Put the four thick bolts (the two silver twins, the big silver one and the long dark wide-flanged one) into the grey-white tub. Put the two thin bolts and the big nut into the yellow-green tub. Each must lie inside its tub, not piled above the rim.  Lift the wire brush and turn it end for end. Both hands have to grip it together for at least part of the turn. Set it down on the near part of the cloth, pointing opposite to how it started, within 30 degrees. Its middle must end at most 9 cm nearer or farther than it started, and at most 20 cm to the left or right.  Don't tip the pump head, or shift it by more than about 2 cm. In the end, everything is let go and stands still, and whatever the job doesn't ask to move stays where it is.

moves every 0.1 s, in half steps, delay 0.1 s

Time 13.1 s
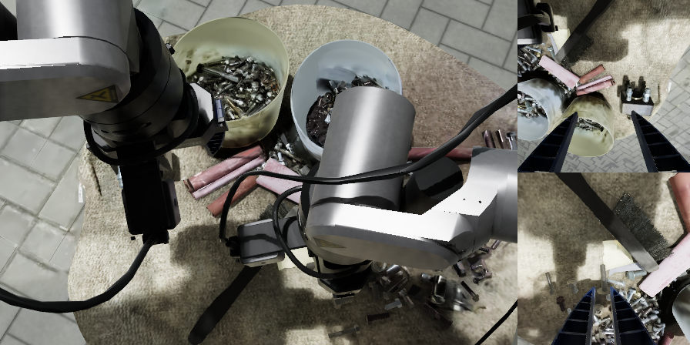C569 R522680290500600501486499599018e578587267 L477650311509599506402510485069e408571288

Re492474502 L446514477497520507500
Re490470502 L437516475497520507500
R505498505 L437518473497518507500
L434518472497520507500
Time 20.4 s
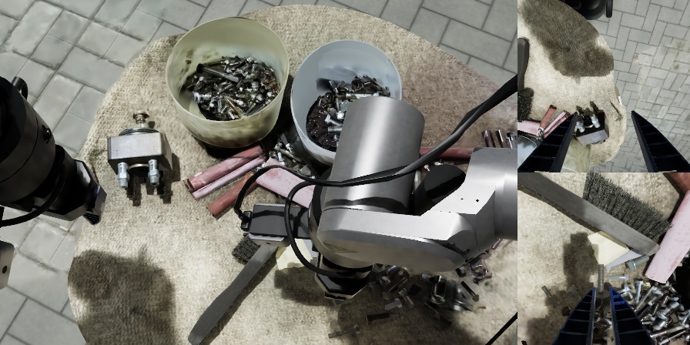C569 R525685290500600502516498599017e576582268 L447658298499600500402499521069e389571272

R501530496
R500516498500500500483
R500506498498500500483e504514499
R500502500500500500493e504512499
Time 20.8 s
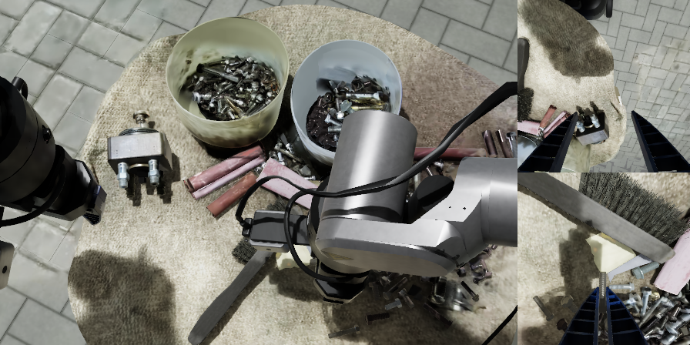C569 R525689289501600501516499599008e576585268 L447658298499600500402499521069e389571272

R500502498500500500493
R500502498500500500493
R500480498
R500460498
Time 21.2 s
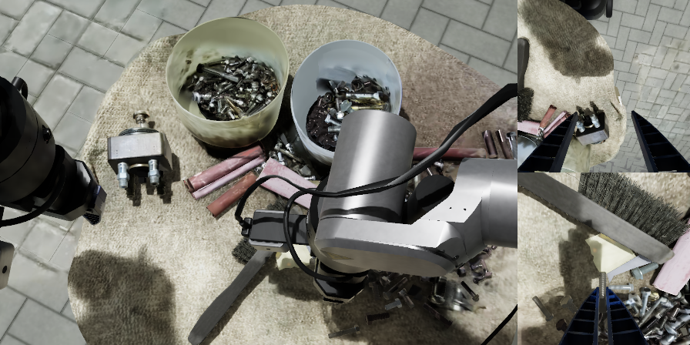C569 R525689289501600501516499599008e576586268 L447658298499600500402499521069e389571272

R499450504
R501452504
R501470504
R498490502
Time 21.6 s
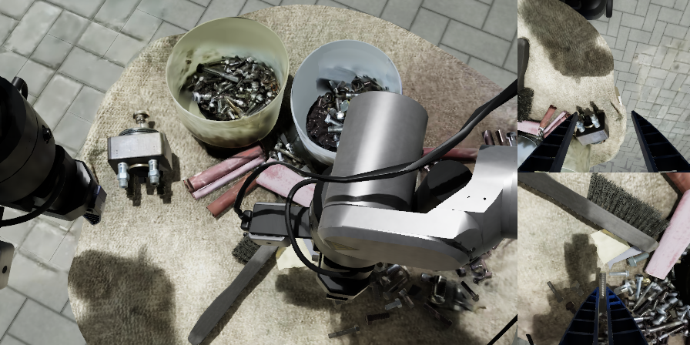C569 R525680289501600501516499599008e578581267 L447658298499600500402499521069e389571272

R500498500
hold
R504474518502488500493
R508450535503474497493
R510432553508468498493
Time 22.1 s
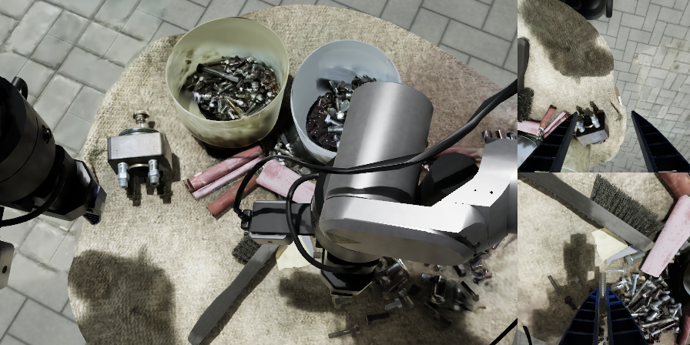C569 R526677291501600501509499600008e578579266 L447658298499600500402499521069e389571272

R508428556508466498493
R512434563508466498493
R511444567508464498493
R514460571508468498493e486478501
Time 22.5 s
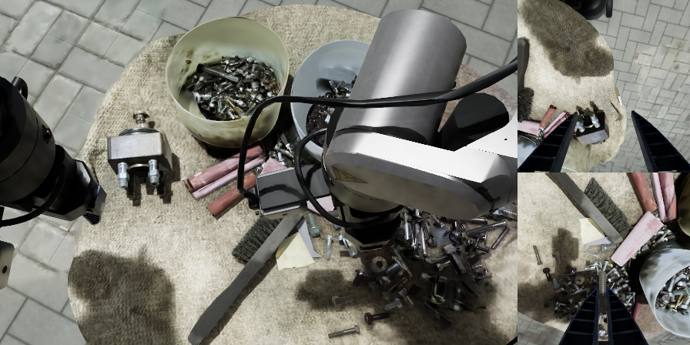C569 R528664302502600506481494598008e577574265 L447658298499600500402499521069e389571272

R514474571506470499493e482484504
R511486551503480497493
R509494551503482497493
R512498563505474497493
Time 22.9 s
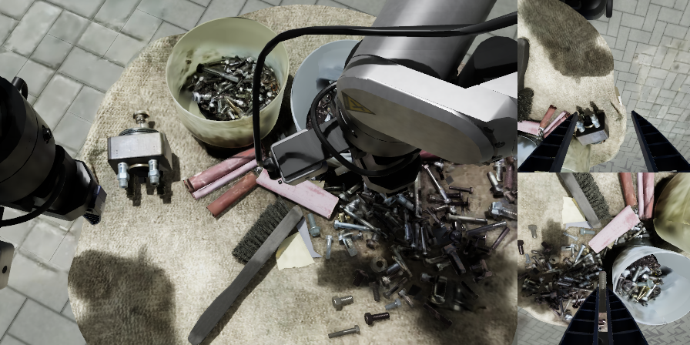C569 R531659315501599510461491592008e575572266 L447658298499600500402499521069e389571272

R513500557504480499493
R510508555504478499493
R512516563504470499493e478516513
R508514545504480499493
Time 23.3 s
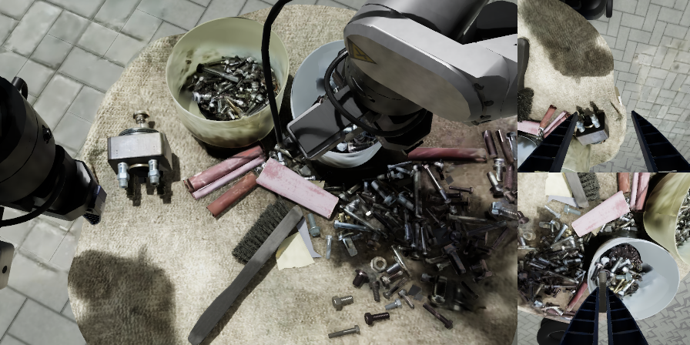C569 R533659327501599514443489582008e572575268 L447658298499600500402499521069e389571272

R511524539504482499493
R507536541504470499493
R509550533503472497493
R505552523503476497493
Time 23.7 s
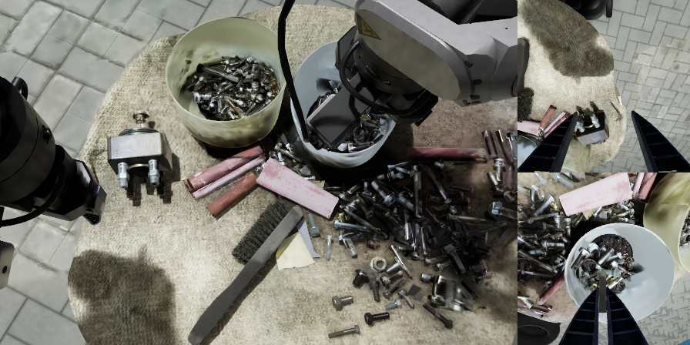C569 R535665336499599517428487569008e569579270 L447658298499600500402499521069e389571272

R502534510502488500514
R502512502500498500512
R500502500500500500509
hold
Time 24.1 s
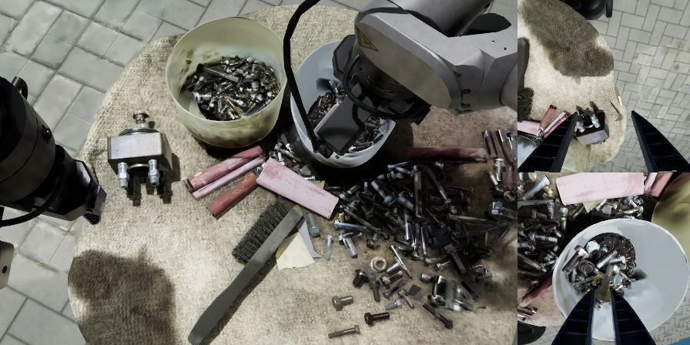C569 R535670338498598518423487562018e569582271 L447658298499600500402499521069e389571272

hold
hold
R501478496
R502454491
R501440494
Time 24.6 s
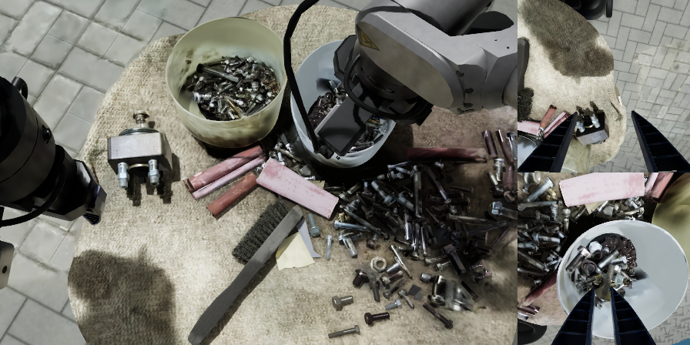C569 R536668337498598518423488563018e569581271 L447658298499600500402499521069e389571272

R501444494
R499468496
R500488500
hold
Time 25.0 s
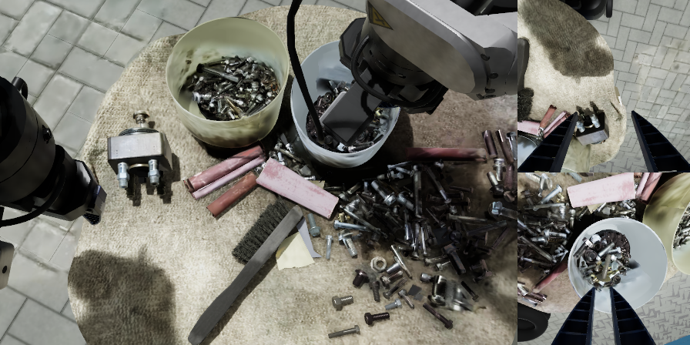C569 R536660336498598518423487562018e571576269 L447658298499600500402499521069e389571272

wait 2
R496496484498484498500
R495496466495468497500
R494496446495464497500
R493496434495464497500
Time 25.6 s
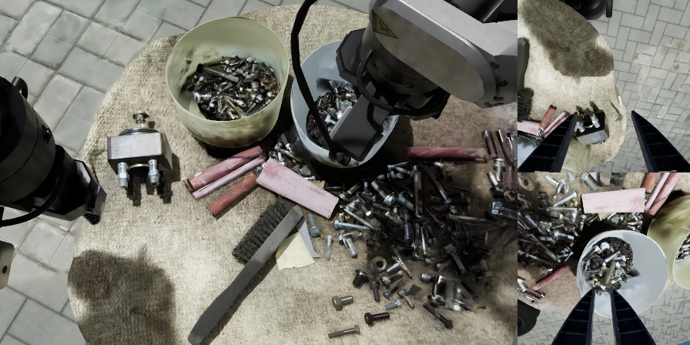C569 R535659331497599516414490551018e573575268 L447658298499600500402499521069e389571272

R495498458498478498500
R495498460498480498500
R494500446497470497500
R492504438497464497500
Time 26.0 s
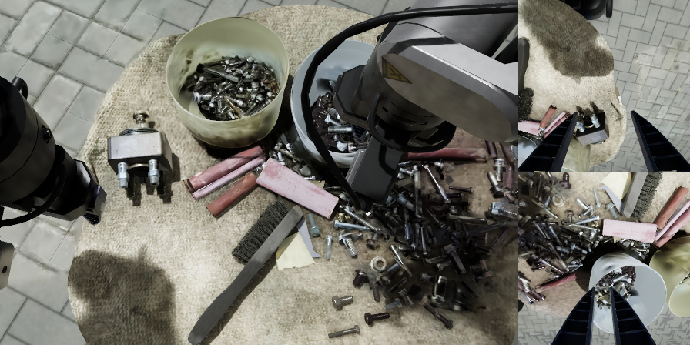C569 R534659320496599512406492533018e579573264 L447658298499600500402499521069e389571272

R493510442495462497500
R494518448495462497500
R495526450495462497500
R495536452495462497500
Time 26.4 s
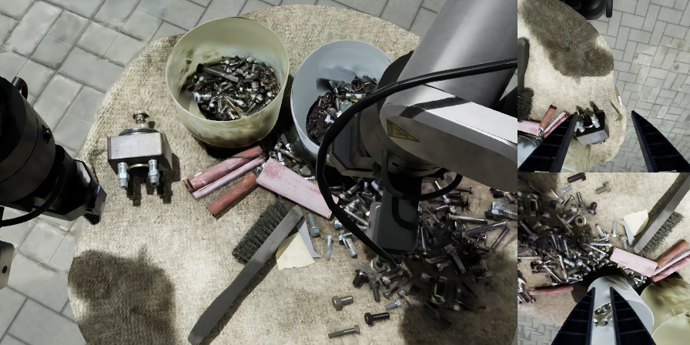C569 R533661309496600508400495505018e583573262 L447658298499600500402499521069e389571272

R498544455493464495500
R498548462493464495500
R495546468495468497500
R497538476496478499500
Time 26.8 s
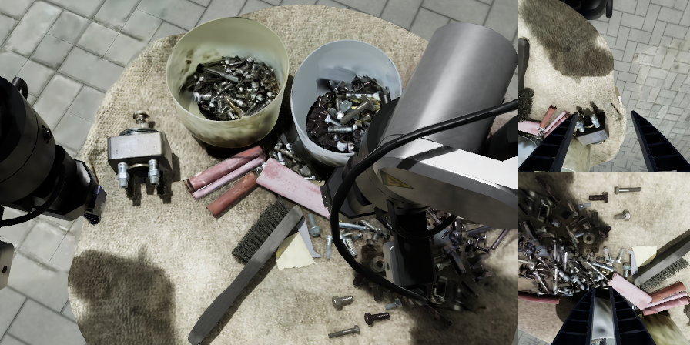C569 R532669301497600504402498479018e584576262 L447658298499600500402499521069e389571272

R498530480496482499500
R498526484498484498500
R496524484498486498500
R497520486498488498500
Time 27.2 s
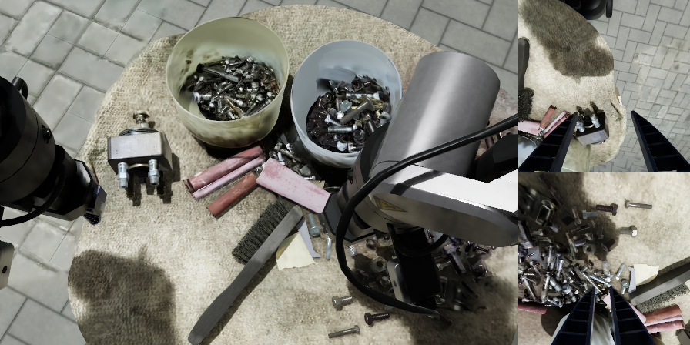C569 R532675298498600502406499466018e584578262 L447658298499600500402499521069e389571272

R498514490498492500500
R498514492498494500500
R500514492498494498500
R498514492498492498500
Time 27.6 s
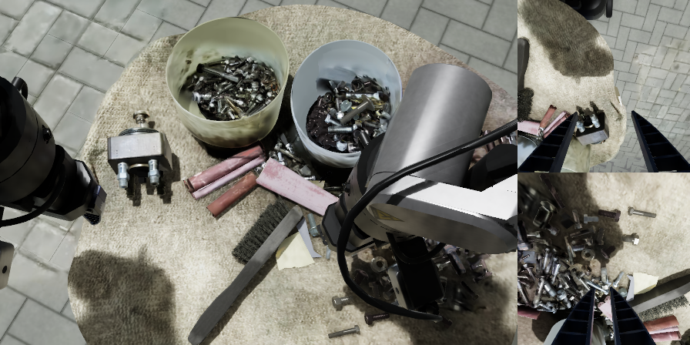C569 R531677296498600501408499460018e584580263 L447658298499600500402499521069e389571272

R498514492500492500500
R499512494500494500500
R501506494
hold
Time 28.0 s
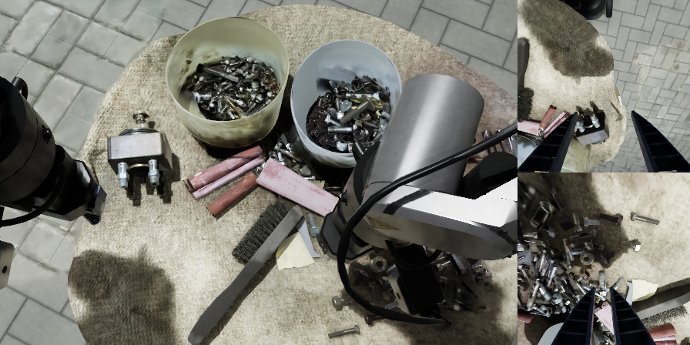C569 R531679295499600500410499456018e584581263 L447658298499600500402499521069e389571272

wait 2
R500522500
R500542500
R500544498
R500534498
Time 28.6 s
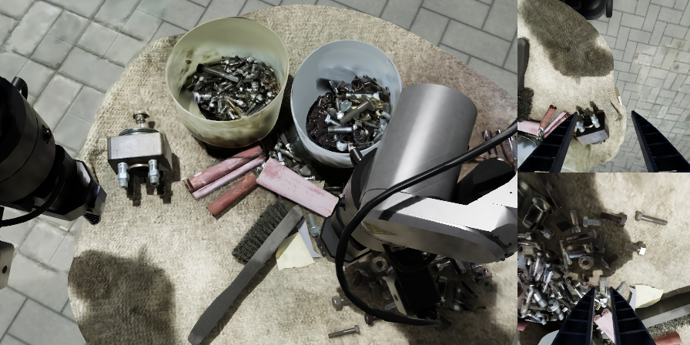C569 R531684295499600500410499456018e583583264 L447658298499600500402499521069e389571272

R498526500
R498522500
R498514500498500500482
R500506500498500500482
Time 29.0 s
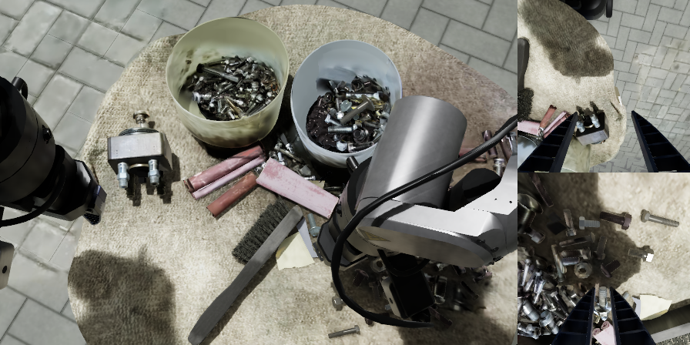C569 R531689295499600500410499456014e582586265 L447658298499600500402499521069e389571272

R500502500500502500491
R500502498500500500491
R500502498500500500491
R500480500
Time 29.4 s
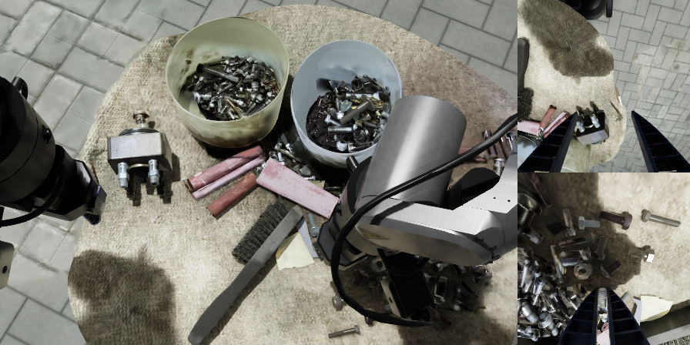C569 R531689295499600500410499456010e582586265 L447658298499600500402499521069e389571272

R500458500
R497448507
R497450505e510484492
R499470504e507494494
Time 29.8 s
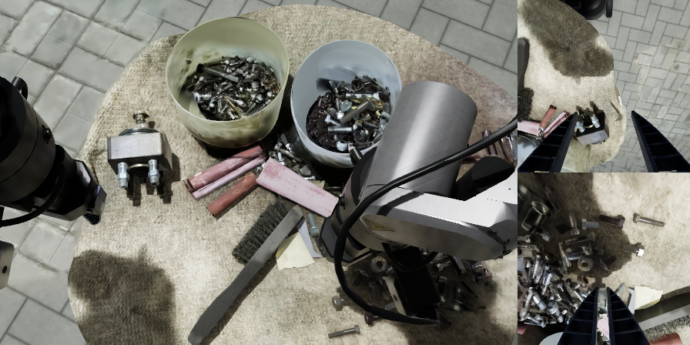C569 R531681295499600499410499456010e583583264 L447658298499600500402499521069e389571272

R497490503
hold
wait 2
R499470515502502500491
R498442529504504501491
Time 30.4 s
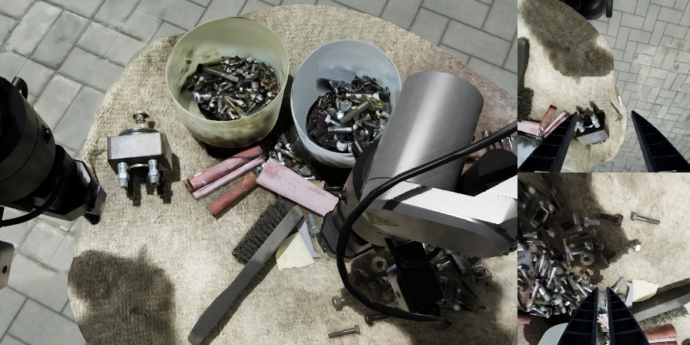C569 R531679295499600499410499456010e584581263 L447658298499600500402499521069e389571272

R499412551509506502491
R501398557509506502491
R499392562511506502491
R499392562511508502491
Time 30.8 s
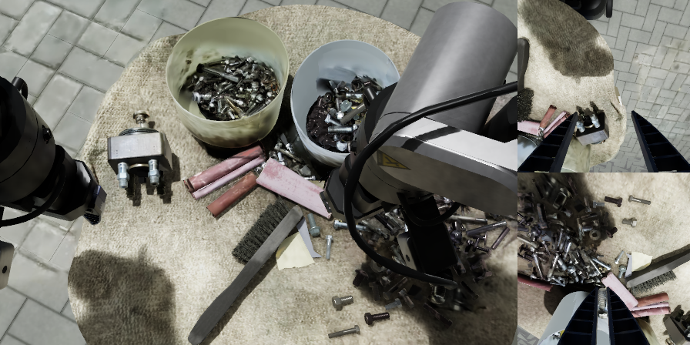C569 R531662304498600503409499460010e583575262 L447658298499600500402499521069e389571272

R498408572509508502491
R498422584509508502491
R496464581508508500491e457482518
R495496577508508500491e457494520
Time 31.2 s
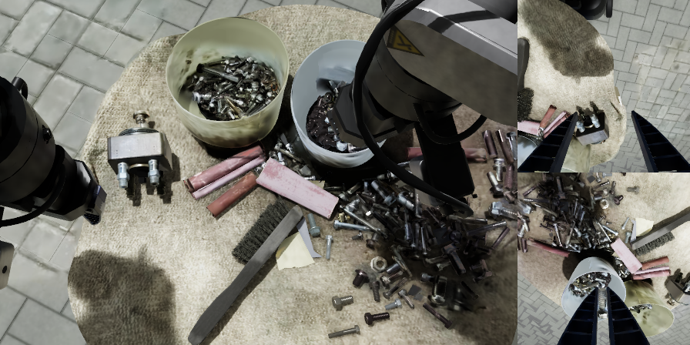C569 R531645318497600508407500464010e578569263 L447658298499600500402499521069e389571272

R501508549504504499491
R501526531504504501491
R500546527504506501491
R502562516
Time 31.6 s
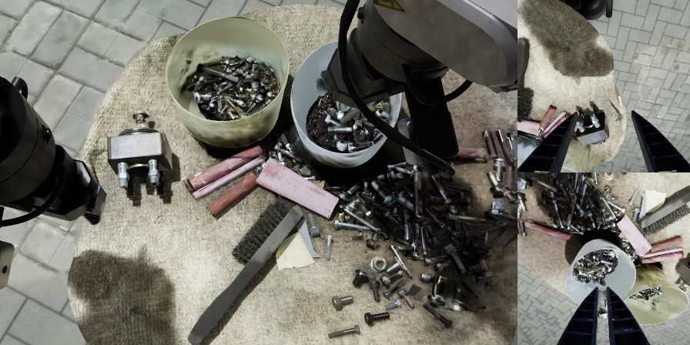C569 R531648328497599513405501468010e573570266 L447658298499600500402499521069e389571272

R500564510502504502491
R501566506504504501491
R500566502
R498564500502502500491
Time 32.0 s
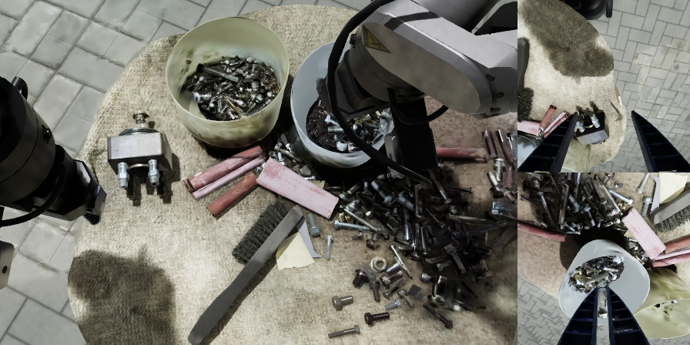C569 R531661331497599516404501471010e573576268 L447658298499600500402499521069e389571272

R500560500
R500536498500502500491
R500514498500502500514
R500504498500500500508
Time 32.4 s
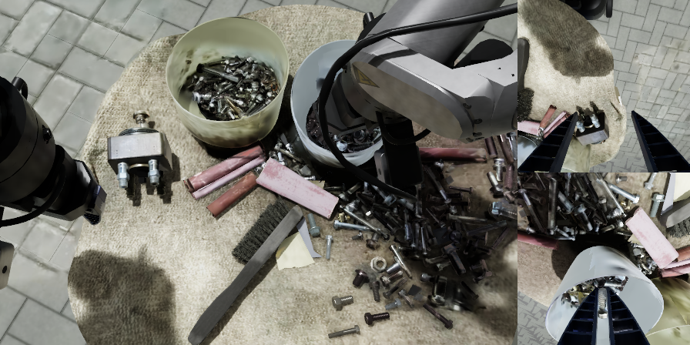C569 R531670332497598517404502472011e573580269 L447658298499600500402499521069e389571272

R500502498500500500505
R502502500
hold
hold
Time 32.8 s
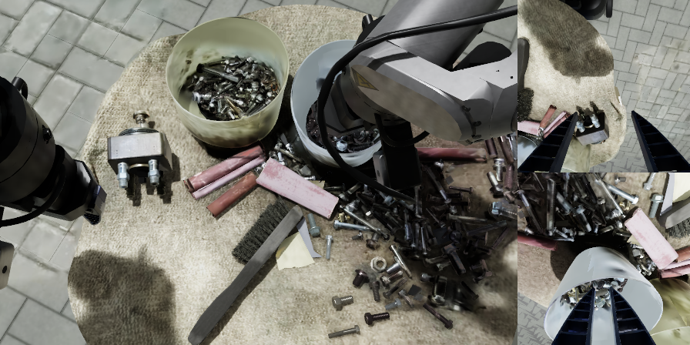C569 R530670331497598517404502472018e573580269 L447658298499600500402499521069e389571272

R501478496
R502454491
R501442494
R499444494
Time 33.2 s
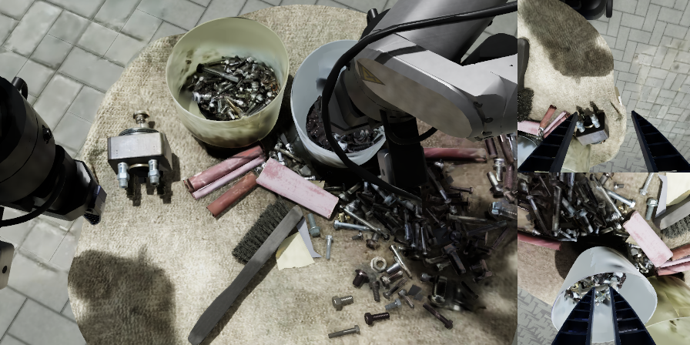C569 R531665330497599517404502473018e574577268 L447658298499600500402499521069e389571272

R500466498
R498486502
hold
hold
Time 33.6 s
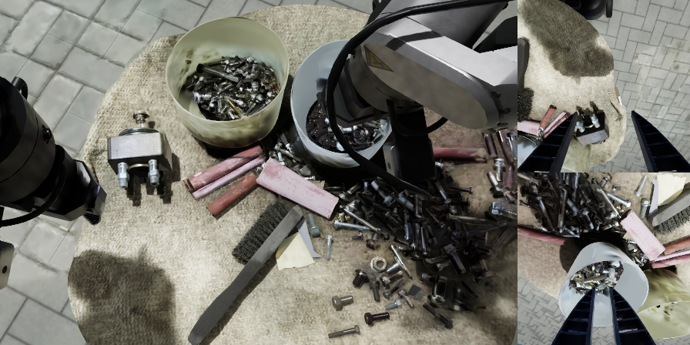C569 R531659329497598517404502473018e575574267 L447658298499600500402499521069e389571272

R494496475496508501500
R489494449492516500500
R488496435492514500500
R487498433494510499500
R487508431494514499500
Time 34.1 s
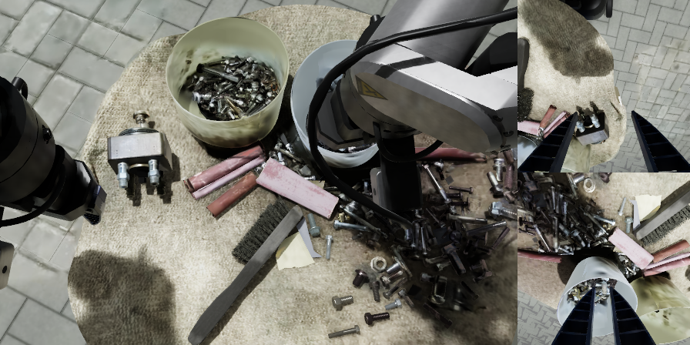C569 R529659319498599513401500483018e576572265 L447658298499600500402499521069e389571272

R487518431492516500500
R490516447494512499500
R492530457494512499500
R490544457494516501500
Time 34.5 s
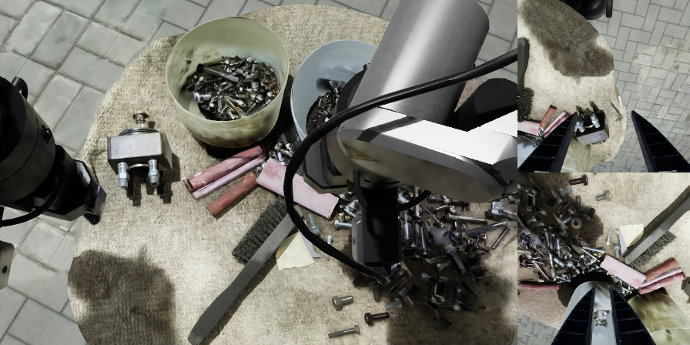C569 R526662307499600508400499494018e577571264 L447658298499600500402499521069e389571272

R494538464494510501500
R496536472494506499500
R496538480494510499500
R495538479494508499500
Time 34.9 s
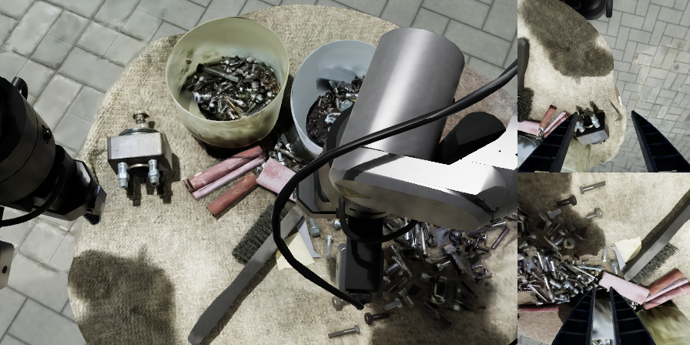C569 R525670301499600504400499503018e577573265 L447658298499600500402499521069e389571272

R496530484496506501500
R497526486498506500500
R497522488
R498518490498502500500e501520504
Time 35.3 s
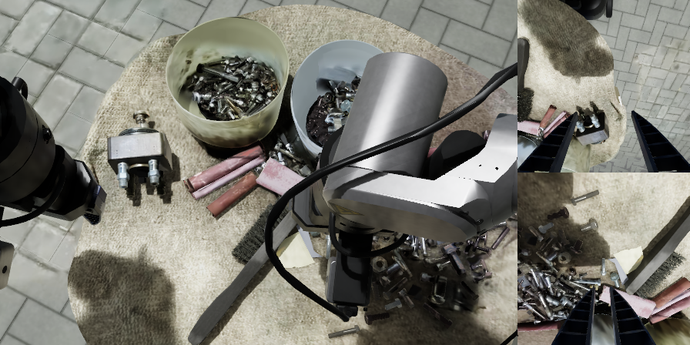C569 R525675298499600502400499509018e576576266 L447658298499600500402499521069e389571272

R498512492e503518503
R496512493498502500500
R497512495498504500500
R498514492
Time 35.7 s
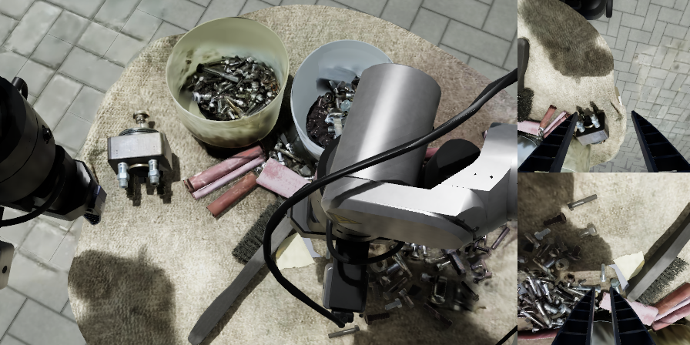C569 R524678297499600501401499510018e577578267 L447658298499600500402499521069e389571272

R499512494498502500500
R499508494
R500504498
hold
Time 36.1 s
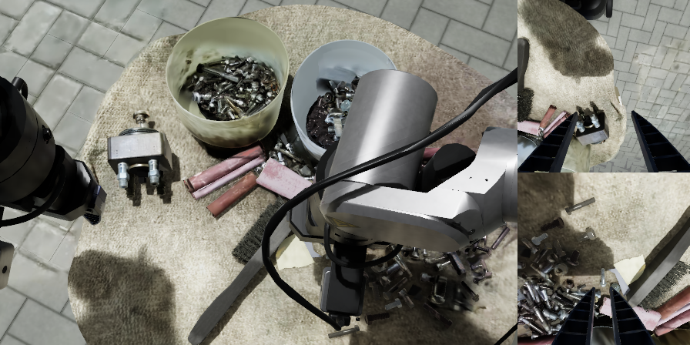C569 R524679296499600501401499512018e576580267 L447658298499600500402499521069e389571272

hold
R498522500
R498542500
R499542496
R501534496
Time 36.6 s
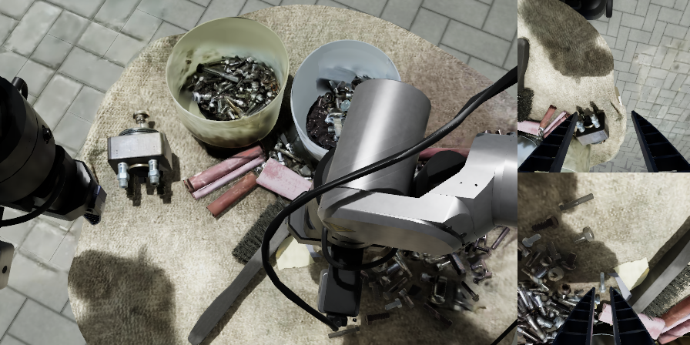C569 R524684296499600501401499511018e576582268 L447658298499600500402499521069e389571272

R500526498
R500524498
R500514500500500498482
R500504500500500498482
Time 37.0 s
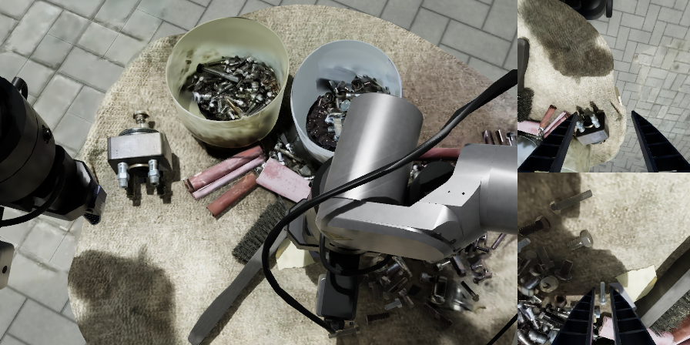C569 R524689296499600500401499512012e575585269 L447658298499600500402499521069e389571272

R500500500500500500494e504510499
Re506510499
hold
hold
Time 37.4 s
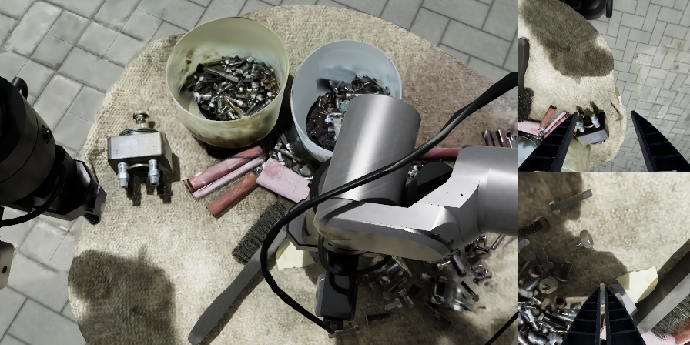C569 R524690296499600500401499512004e575586269 L447658298499600500402499521069e389571272

R500478500
R500458500
R499448504
R499450504
